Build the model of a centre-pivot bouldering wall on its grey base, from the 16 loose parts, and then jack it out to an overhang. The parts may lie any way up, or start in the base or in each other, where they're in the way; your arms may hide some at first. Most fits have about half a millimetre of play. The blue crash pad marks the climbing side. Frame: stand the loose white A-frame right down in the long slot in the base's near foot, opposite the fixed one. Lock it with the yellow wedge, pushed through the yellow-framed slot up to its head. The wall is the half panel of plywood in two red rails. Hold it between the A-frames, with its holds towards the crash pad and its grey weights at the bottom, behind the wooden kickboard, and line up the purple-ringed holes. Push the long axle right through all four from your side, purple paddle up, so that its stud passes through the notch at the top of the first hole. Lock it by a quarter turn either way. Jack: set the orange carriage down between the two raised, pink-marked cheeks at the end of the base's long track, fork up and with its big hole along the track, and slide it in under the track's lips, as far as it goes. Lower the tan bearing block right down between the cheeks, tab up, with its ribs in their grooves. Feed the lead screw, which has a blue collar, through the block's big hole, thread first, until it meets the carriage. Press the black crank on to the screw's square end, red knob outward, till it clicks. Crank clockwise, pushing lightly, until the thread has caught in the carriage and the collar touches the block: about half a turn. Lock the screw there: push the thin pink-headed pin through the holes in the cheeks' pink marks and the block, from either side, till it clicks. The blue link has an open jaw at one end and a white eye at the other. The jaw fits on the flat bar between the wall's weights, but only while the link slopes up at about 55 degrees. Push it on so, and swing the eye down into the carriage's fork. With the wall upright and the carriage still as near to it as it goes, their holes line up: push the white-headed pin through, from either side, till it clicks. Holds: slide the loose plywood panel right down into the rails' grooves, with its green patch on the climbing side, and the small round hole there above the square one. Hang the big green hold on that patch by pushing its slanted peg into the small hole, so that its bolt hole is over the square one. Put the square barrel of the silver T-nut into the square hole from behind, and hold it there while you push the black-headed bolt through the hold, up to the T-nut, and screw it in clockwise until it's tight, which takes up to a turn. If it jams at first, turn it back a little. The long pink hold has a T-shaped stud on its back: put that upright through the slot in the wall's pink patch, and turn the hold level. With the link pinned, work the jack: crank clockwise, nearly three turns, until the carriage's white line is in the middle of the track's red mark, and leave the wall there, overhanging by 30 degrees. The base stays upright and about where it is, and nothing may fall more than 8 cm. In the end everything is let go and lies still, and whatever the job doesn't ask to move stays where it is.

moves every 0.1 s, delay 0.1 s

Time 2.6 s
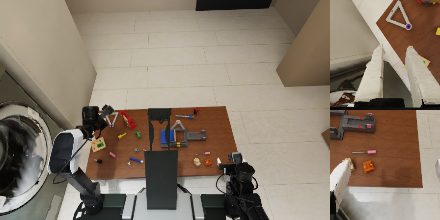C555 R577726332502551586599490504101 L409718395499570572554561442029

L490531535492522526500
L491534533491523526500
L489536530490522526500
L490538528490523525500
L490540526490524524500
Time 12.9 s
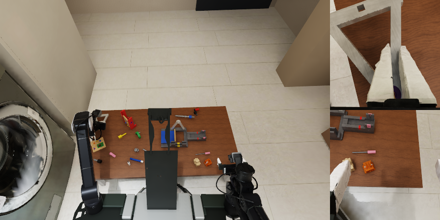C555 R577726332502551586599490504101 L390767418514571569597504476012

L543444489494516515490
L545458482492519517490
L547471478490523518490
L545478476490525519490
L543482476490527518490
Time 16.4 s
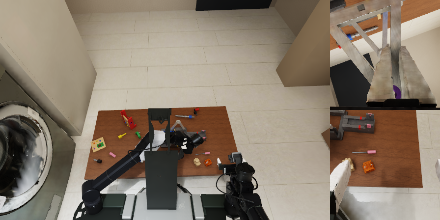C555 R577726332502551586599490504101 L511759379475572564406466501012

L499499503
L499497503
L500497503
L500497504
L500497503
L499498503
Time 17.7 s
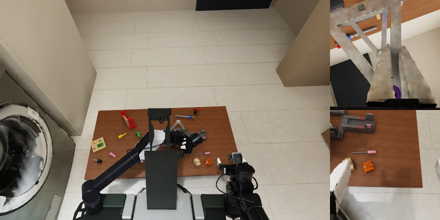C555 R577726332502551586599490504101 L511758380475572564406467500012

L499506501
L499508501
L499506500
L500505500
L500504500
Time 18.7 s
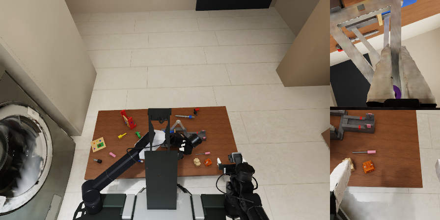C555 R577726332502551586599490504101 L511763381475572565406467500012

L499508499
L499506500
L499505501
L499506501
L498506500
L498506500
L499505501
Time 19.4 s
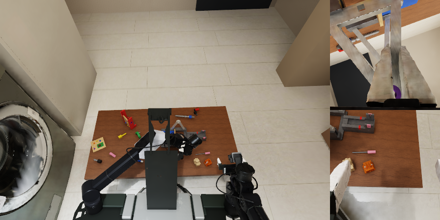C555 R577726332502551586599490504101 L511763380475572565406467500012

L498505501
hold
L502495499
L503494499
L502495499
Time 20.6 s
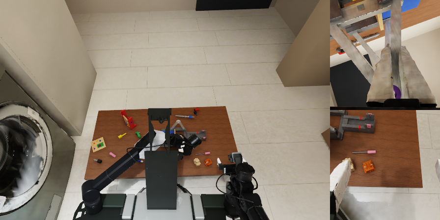C555 R577726332502551586599490504101 L511765381475572564406467500012

L500512499
L499511500
L499510501
L498509501
L498510500
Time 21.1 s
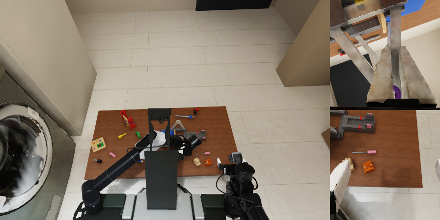C555 R577726332502551586599490504101 L512768381475572565405467500012

L498510501
L498511501
L497514501
L496518500
L496515500
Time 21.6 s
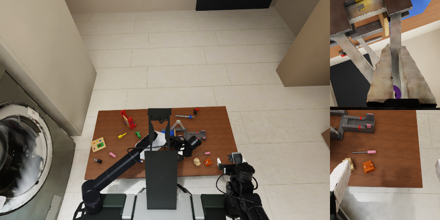C555 R577726332502551586599490504101 L512770381476571566405468500012

L496514500
L495514500
L495514500
L495514500
L495514500
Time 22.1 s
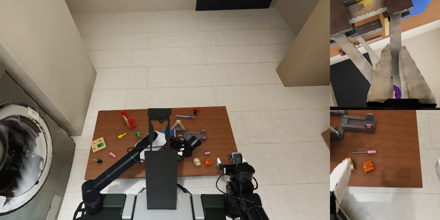C555 R577726332502551586599490504101 L512770381476571566405468500012

L495514500
L495514500
L495514500
L495514500
L495514500
L495514500
L495514500
L497502501
L498490502499500502490
L497496501
L499506500
L498506500
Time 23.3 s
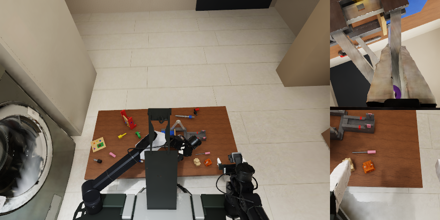C555 R577726332502551586599490504101 L512769381475572565406467500012

L496504501
L495503501
L495504501
L495504500
L495504500
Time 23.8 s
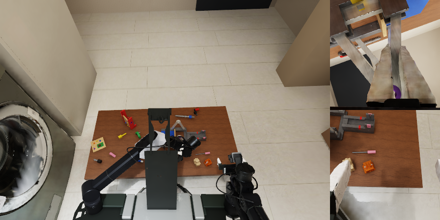C555 R577726332502551586599490504101 L511770381475571565406467500012

L498503500
L500504499
L501508499
L501510501
L500512501
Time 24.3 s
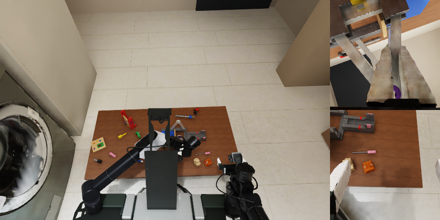C555 R577726332502551586599490504101 L511771381475571565406467500012

L500511501
L500508501
L500504501
L499503501
L499503501
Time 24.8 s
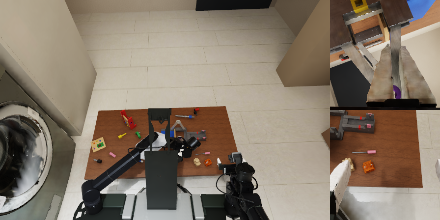C555 R577726332502551586599490504101 L511773381474571565406466500012

L499504501
L499504501
L500502501
L500502501
L500502500
L499502501
L499502501
L500502501
L500502501
L499502500
L499502501
hold
L500502500500499499515
L500502500500499499515
L499501500500500500511
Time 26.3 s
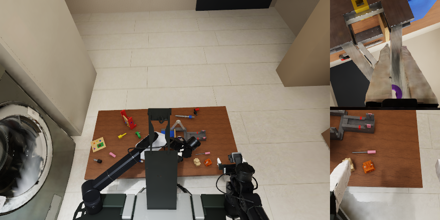C555 R577726332502551586599490504101 L511773381475572565406467500019

L499499499
L502493494
L505487489
L509482486
L510481483
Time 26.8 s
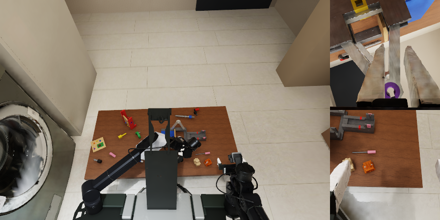C555 R577726332502551586599490504101 L512770378474572565406467499025

L507482483
L505483484
L488483490497492495500
L473484495495482490500
L463490506495474488517
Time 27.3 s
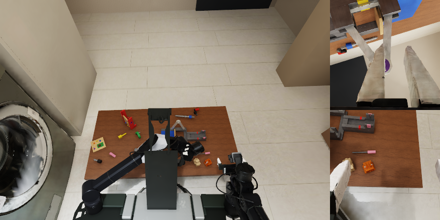C555 R577726332502551586599490504101 L510765371473575560404472491025

L460495515497468485517
L458501518498465484509
L458502517499464485500
L461502516500463486500
L462504515500463487500
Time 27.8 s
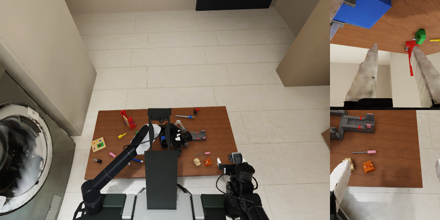C555 R577726332502551586599490504101 L489765377467588535427500431041

L463504514501463488500
L463503514502461489500
L465502513503461489500
L465502513503461490500
L465502511503460490500
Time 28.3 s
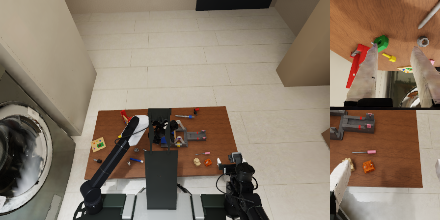C555 R577726332502551586599490504101 L473768382469594514491512401041

L466501511504459491500
L466500510504459492500
L468500509504459492500
L467499509503458492500
L468498508503458493500
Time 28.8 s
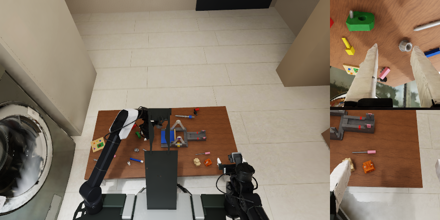C555 R577726332502551586599490504101 L459770387480598500565513425041

L468497508504457494500
L469497507503458494500
L469496506503458494500
L469496506503457494500
L470495505502457493500
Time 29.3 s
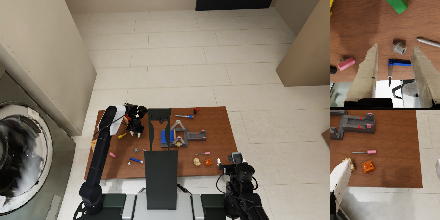C555 R577726332502551586599490504101 L446769390495600495600505495041

L470494505501458493500
L470493505501458493500
L471493505501457493500
L471493504500457493500
L471493503500458492500
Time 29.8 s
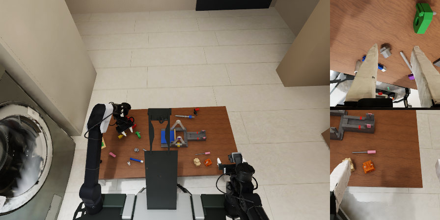C555 R577726332502551586599490504101 L433767394513599499572492569041

L471493502500458491500
L472492501499457490500
L472494501498458489500
L472495501498459488500
L473500499498458487500
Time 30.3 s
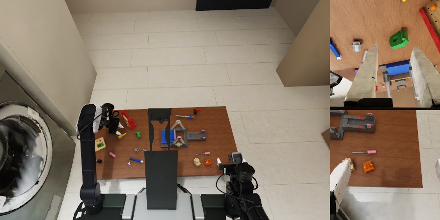C555 R577726332502551586599490504101 L420764396529595512500488599041

L474504498497459486500
L479517495497464486500
L482529494497468487500
L493538491497481491500
L501542491497491495500
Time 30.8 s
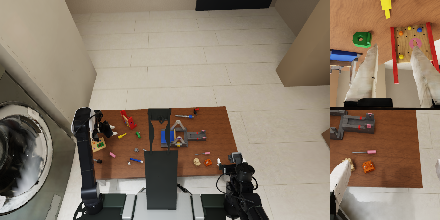C555 R577726332502551586599490504101 L411773397538588530441498581041

L506531496498496497500
L508521499
L506509500
L504502500
L502500501
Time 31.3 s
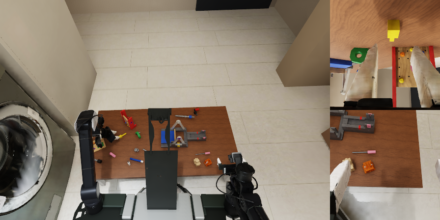C555 R577726332502551586599490504101 L413782396539587529439501579041

hold
hold
hold
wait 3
L502505501
L503511502
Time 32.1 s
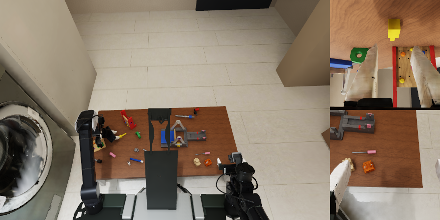C555 R577726332502551586599490504101 L413782397539587530439501579041

L505519503
L507523504
L507519503
L505514502
L502507501500500500460
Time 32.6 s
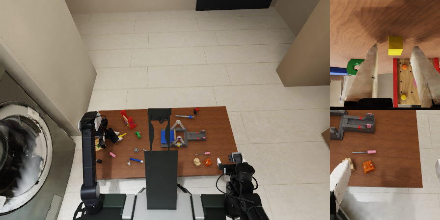C555 R577726332502551586599490504101 L416790398539587529439501579041

L501503501500500500460
L500500500500500500474
L500500500500500500485
L500500499500500500485
L500500500500500500485
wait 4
L499493499
L499485499
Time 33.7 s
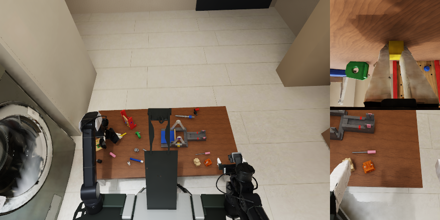C555 R577726332502551586599490504101 L416791398539587529439501579015

L499472502
L499462506
L503451507504508504490
L508444507507515507490
L517451505511524511490
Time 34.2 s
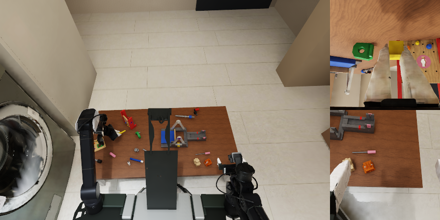C555 R577726332502551586599490504101 L417774398538589527447497585015

L525463500513532513490
L530482494512535513490
L529495492512536514490
L530503491511537513490
L530507490511537513490
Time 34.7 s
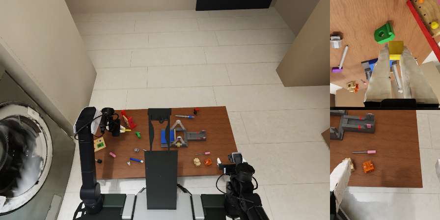C555 R577726332502551586599490504101 L430766396531591526513469594015

L530509491511537513490
L531510490510538512490
L531512490510538512490
L530512490510537511490
L531512488510537511490
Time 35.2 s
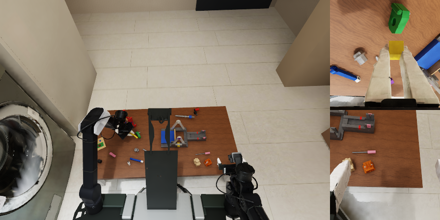C555 R577726332502551586599490504101 L444770392527593525576463554015

L530511488510537511490
L531511487510538511490
L531510487510537511490
L531510486510537511490
L531509486510538511490
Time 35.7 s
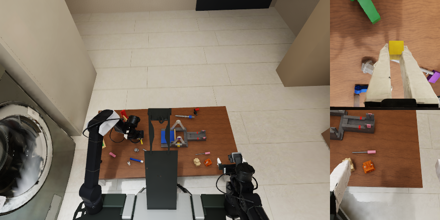C555 R577726332502551586599490504101 L458775386525593527597479485015

L531508486509538512490
L531507487509537512490
L532506487510537511490
L532506487510537511490
L531505485510537511490
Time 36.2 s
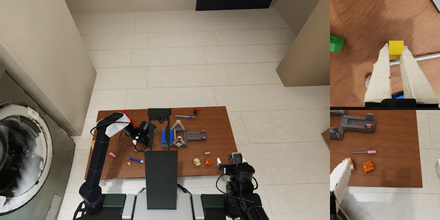C555 R577726332502551586599490504101 L470778380522594527570504429015

L531505485510538512490
L530504484510537512490
L531504484509537512490
L530503483509537513490
L530503484510537513490
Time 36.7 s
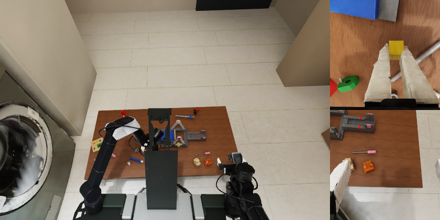C555 R577726332502551586599490504101 L484781373520593529505529404015

L530502483510537513490
L529502482509536513490
L529502482509536514490
L529502482510536514490
L528502481510536515490
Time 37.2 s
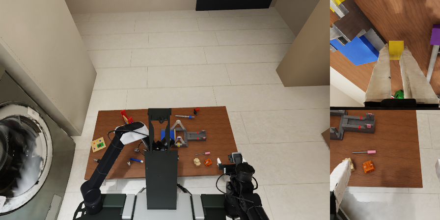C555 R577726332502551586599490504101 L498782364517593534431536437015

L527502480510536515490
L528502481510536515490
L527503481511535516490
L524507484510532516490
L522510486509530515490
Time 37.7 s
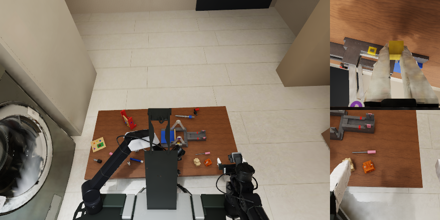C555 R577726332502551586599490504101 L508783356514590541402518494015

L516514501507522511490
L511517513505515508490
L504512521503506504490
L499507523
L498501519
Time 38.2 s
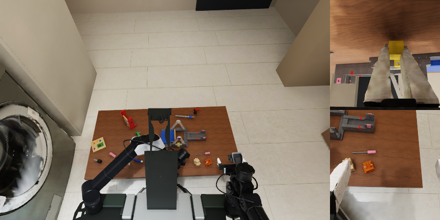C555 R577726332502551586599490504101 L514789359513588546403501525015

L499499516
L499499510
L500498506
L499499503
L500499503
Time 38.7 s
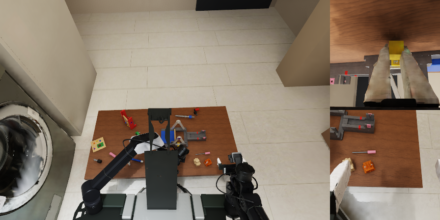C555 R577726332502551586599490504101 L514789363513588546403501525015

L500499503
L500499503
L499499502
L499499502
hold
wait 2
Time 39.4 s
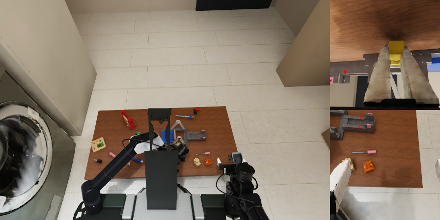C555 R577726332502551586599490504101 L514788364513588546403501525015

hold
L500499504
L500497508
L500498508
L501499507
L499500503
L497500502
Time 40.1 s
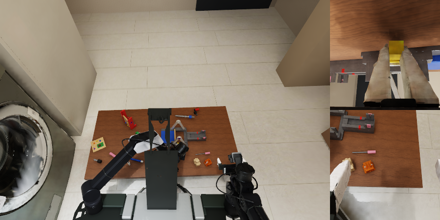C555 R577726332502551586599490504101 L514788366513588546403501525015

L496500502
L496499502
L500500500501494500490
L503501499501489500490
L503501500501492501490
